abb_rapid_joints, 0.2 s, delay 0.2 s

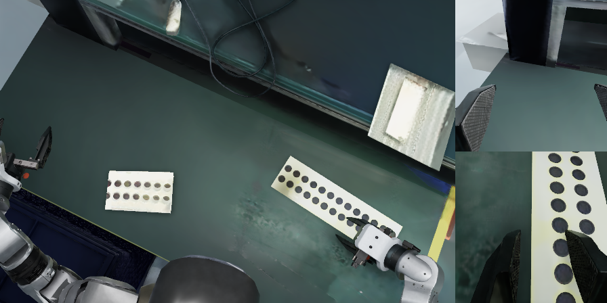R joints -2 -52 2 24 16 -24 68, 217 -223 13, 34 71 -61, 93 -33 14, 36. L joints -3 34 68 -21 -10 55 -59, 238 392 182, 96 5 -26, 6 -100 1, 82. Camera 101 -6 959, 22 5 -97, 24 -97 0
T_ROB_R: MoveAbsJ [-1.5,-51.9,1.7,24.1,16.5,-24.1,68.5], vmax, fine, tool0;
T_ROB_R: g_MoveTo 35.5;
T_ROB_L: MoveAbsJ [-2.9,34.5,67.6,-20.9,-10.1,55.2,-59.4], vmax, fine, tool0;
T_ROB_L: g_MoveTo 82.2;

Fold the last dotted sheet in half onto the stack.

T_ROB_R: MoveAbsJ [-3.3,-50.0,3.1,28.0,15.0,-27.1,68.2], vmax, fine, tool0;
T_ROB_R: g_MoveTo 0.0;
